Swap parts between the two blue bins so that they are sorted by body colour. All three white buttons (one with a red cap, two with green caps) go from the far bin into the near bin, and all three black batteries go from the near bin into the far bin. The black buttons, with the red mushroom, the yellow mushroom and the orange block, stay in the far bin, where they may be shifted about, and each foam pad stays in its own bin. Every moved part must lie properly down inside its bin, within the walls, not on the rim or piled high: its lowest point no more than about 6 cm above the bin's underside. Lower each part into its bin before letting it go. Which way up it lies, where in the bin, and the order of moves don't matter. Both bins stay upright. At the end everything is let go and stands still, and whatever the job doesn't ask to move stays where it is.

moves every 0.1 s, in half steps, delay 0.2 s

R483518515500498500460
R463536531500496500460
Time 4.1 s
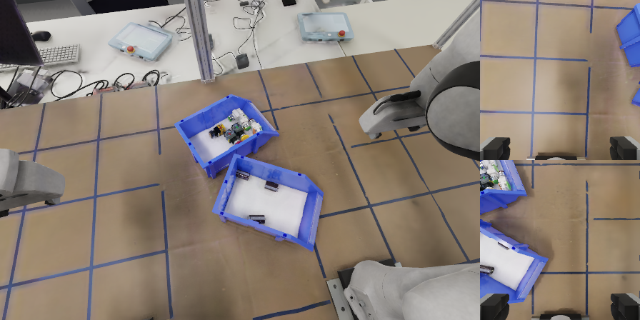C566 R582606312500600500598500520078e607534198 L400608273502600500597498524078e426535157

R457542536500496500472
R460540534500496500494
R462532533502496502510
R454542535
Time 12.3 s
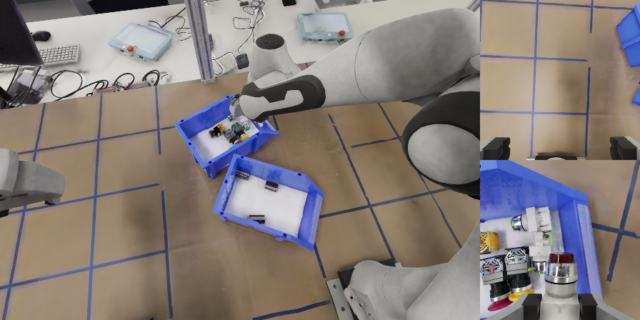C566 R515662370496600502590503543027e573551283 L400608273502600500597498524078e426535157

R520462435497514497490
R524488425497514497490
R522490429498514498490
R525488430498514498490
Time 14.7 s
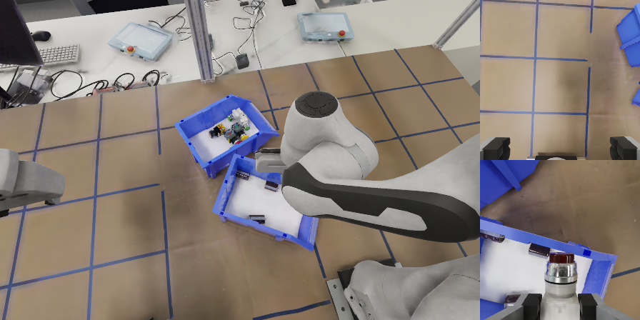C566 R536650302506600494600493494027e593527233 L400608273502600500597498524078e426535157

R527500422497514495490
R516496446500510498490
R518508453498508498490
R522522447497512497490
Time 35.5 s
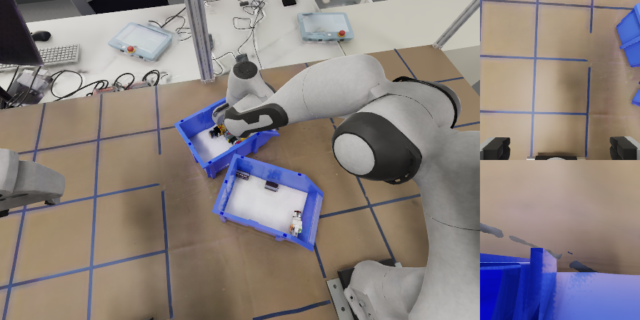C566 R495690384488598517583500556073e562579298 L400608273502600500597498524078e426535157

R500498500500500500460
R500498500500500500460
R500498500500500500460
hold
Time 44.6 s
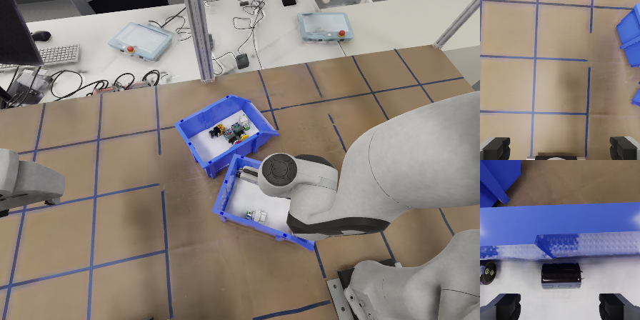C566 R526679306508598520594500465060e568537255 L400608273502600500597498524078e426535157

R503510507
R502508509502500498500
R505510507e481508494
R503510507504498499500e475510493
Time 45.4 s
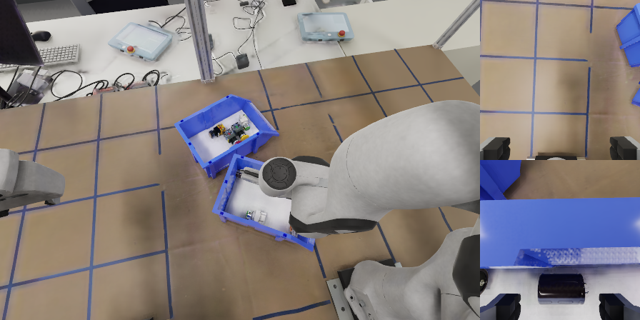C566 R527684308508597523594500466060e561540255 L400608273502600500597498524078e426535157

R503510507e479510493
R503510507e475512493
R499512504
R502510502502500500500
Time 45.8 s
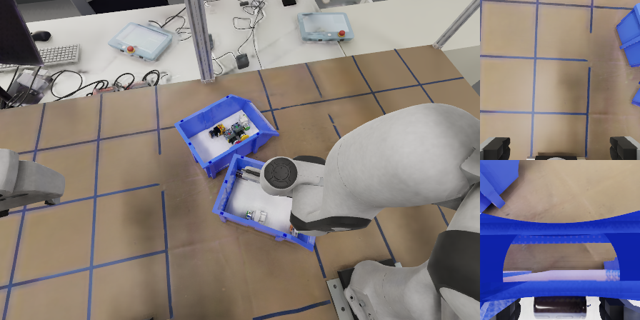C566 R527686310508597524594500466060e559542255 L400608273502600500597498524078e426535157

R503510507
R501512504
R500512502
R501512504
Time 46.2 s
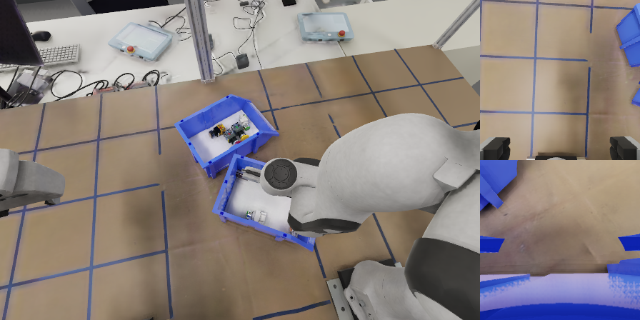C566 R528688310508597524594501466060e555544255 L400608273502600500597498524078e426535157

R501512504
R502510502
R500510502
R500510502
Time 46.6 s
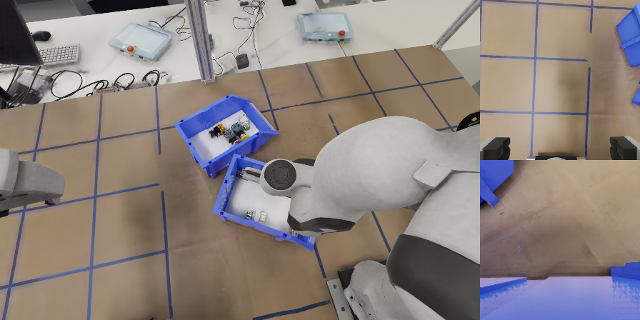C566 R528690311508597525594501467060e553546256 L400608273502600500597498524078e426535157

R500508502500500500460
R500504502500500500460
R498500500500500500460
R498498500500500500460
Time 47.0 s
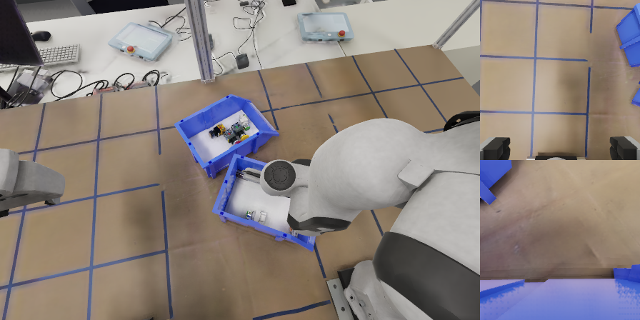C566 R528692311508597525594501467042e552547256 L400608273502600500597498524078e426535157

R500500500500500500460
R500498500500502500460
hold
hold
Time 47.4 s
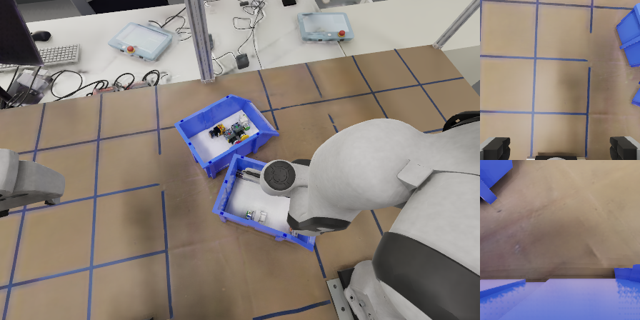C566 R528692311508597525594501466042e552547256 L400608273502600500597498524078e426535157

hold
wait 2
R498464489
R494428480
R494392478
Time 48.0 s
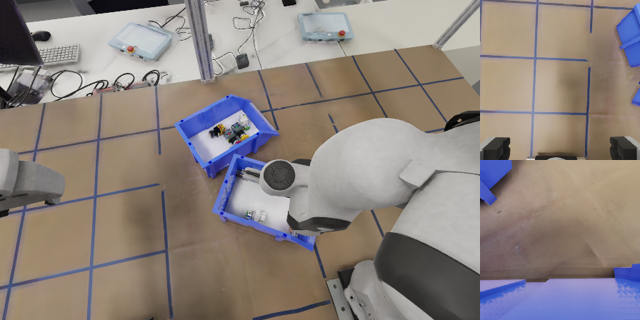C566 R528690311508597525594501466042e557544254 L400608273502600500597498524078e426535157

R499388484
R500394502500496498490
R494396511500492498490
R483424533500486498490
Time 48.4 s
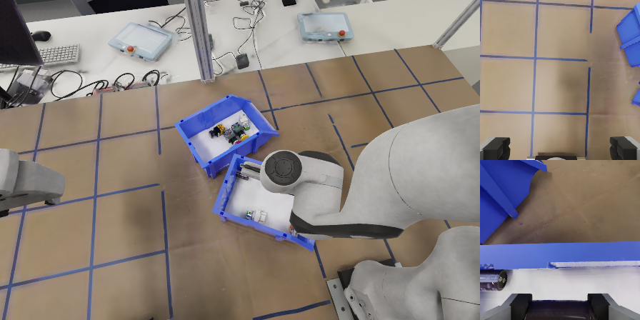C566 R526668308508597525594501467042e574533248 L400608273502600500597498524078e426535157

R475454548498482498490
R471476559498482500490
R482488535500490500490
R484490537500488500490
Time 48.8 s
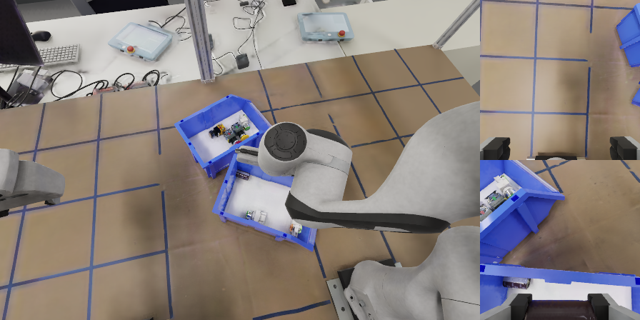C566 R522655317506597525598500479042e584530246 L400608273502600500597498524078e426535157

R479498549498480500490
R468496573498478500490
R480500547500486500490
R479502539500486500490
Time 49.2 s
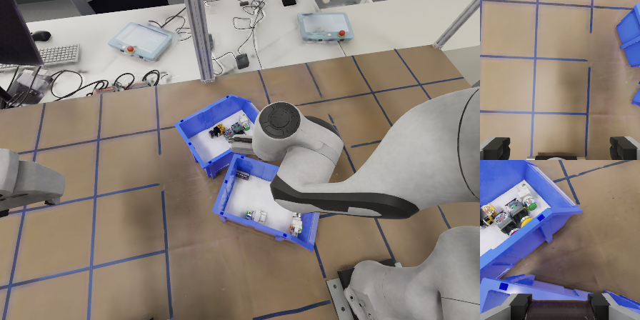C566 R517653327502597525600500491042e579531248 L400608273502600500597498524078e426535157

R475500550500480502490
R470500573498478500490
R478504546498488500490
R477502538498488500490
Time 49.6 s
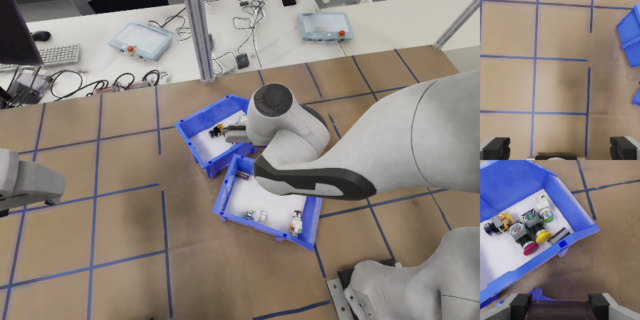C566 R513653338499597525600500505042e572534252 L400608273502600500597498524078e426535157

R475498550500480500490
R469500575500478500490
R480504547498488500490
R477502538498486500490
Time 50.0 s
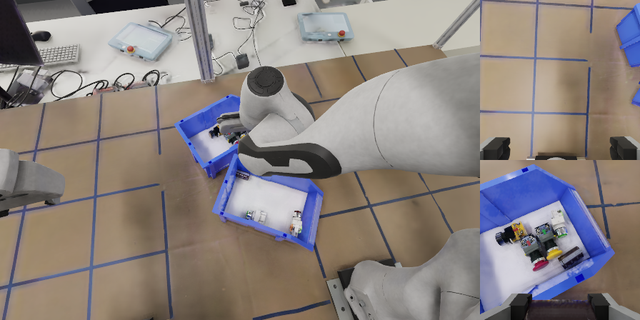C566 R508653348496597524598499517042e566538257 L400608273502600500597498524078e426535157

R475498548500480500490
R470502573498478500490
R481506549498488500490
R477504542498488500490
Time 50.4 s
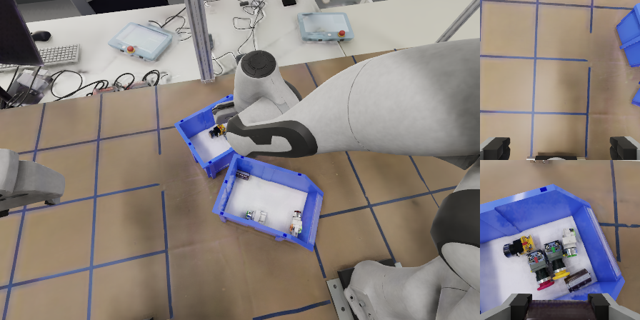C566 R503653358494597522595499530042e562543263 L400608273502600500597498524078e426535157

R473502547500480500490
R468506571498478500490
R483508550498488500490
R479516539498488500490
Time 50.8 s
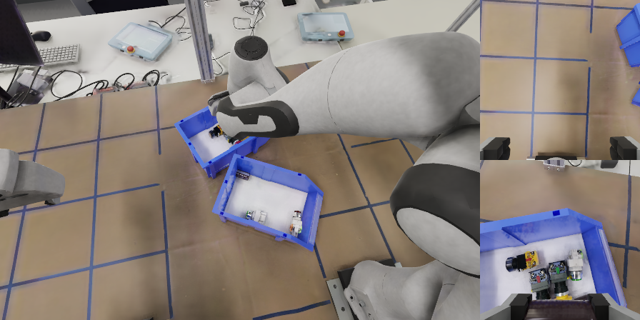C566 R498654369491597521591499542042e559549270 L400608273502600500597498524078e426535157

R475524542500482500490
R472538564500480502490
R486526544500490500490
R489534520498496500490
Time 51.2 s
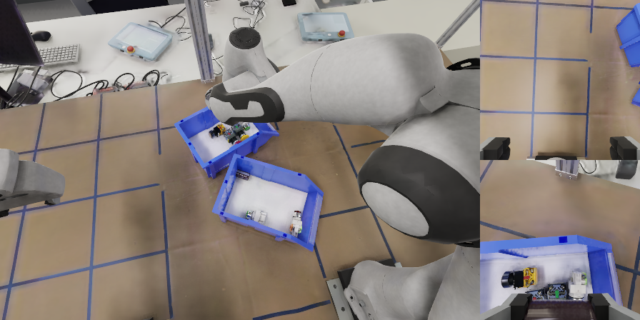C566 R494659378489598519585499552042e557556277 L400608273502600500597498524078e426535157

R489548506500496500490
R490576516500494500490
R499552516
R498540508
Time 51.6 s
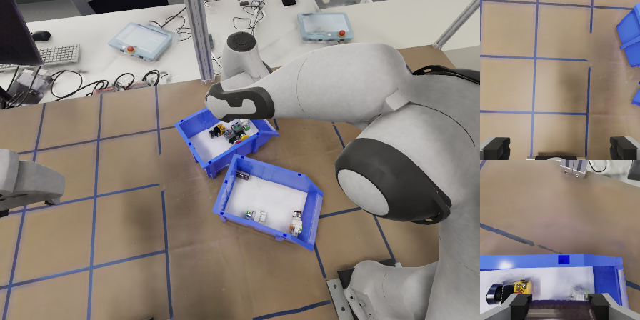C566 R492670381488598518583500555042e554564283 L400608273502600500597498524078e426535157

R496538501
R498562500
R501556506
R499534504
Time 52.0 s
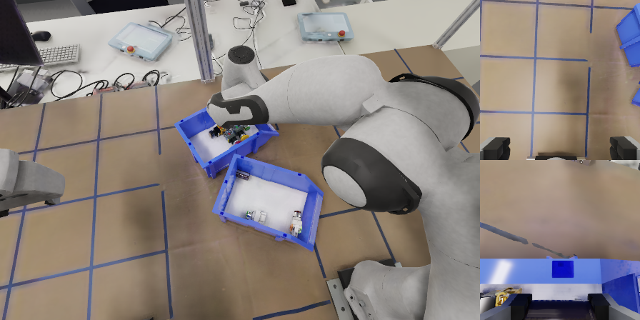C566 R492680381488598517583500556042e553570287 L400608273502600500597498524078e426535157

R498522502
R498526502
R502528502
R504526499
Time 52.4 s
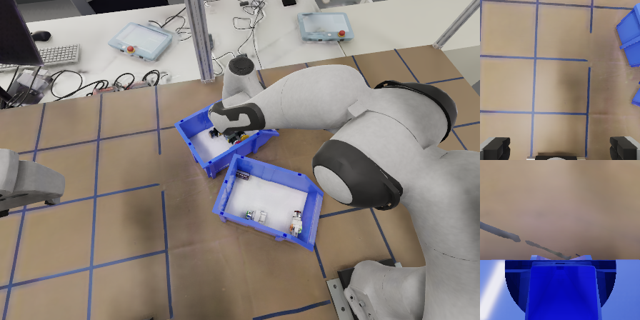C566 R491685382488598518583500556042e552575289 L400608273502600500597498524078e426535157

R499514504
R498512502
R500516502
R500518502
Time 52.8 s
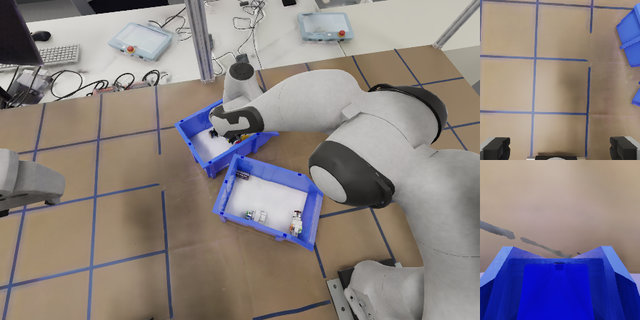C566 R492689381488598517583500556042e551578290 L400608273502600500597498524078e426535157

R499508504
hold
hold
hold
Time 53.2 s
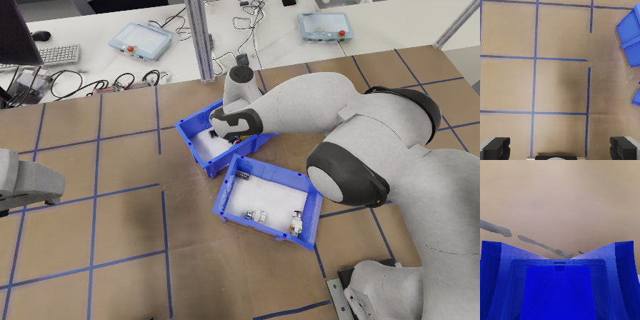C566 R492691382488598518583500556042e551579290 L400608273502600500597498524078e426535157

hold
R500502500500500500514
R500502500500500500510
R500500500502500500510
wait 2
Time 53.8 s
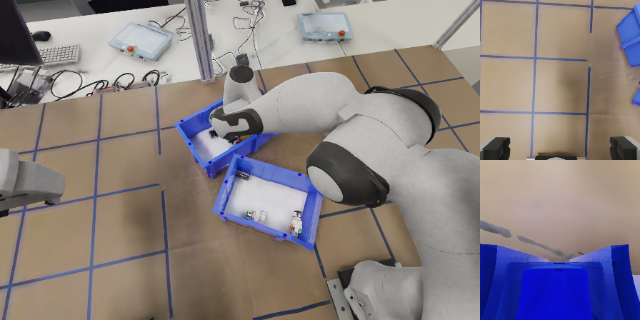C566 R492691382488598518583500556052e551579290 L400608273502600500597498524078e426535157

hold
hold
R508462491498502500500
R516426483497502497500
R537410469483508492500
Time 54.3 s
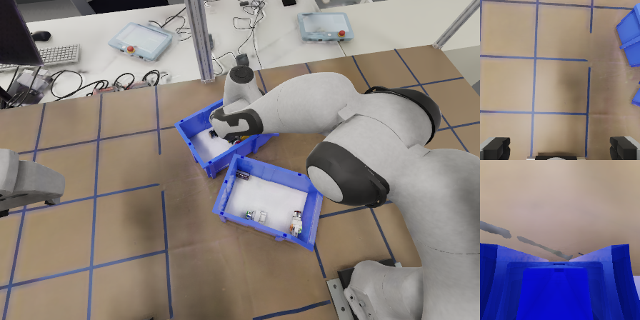C566 R492690382488598518583500555052e552576289 L400608273502600500597498524078e426535157

R551424462474512488500
R543462472477510491484
R523484487487508495484
R513500488491506496500
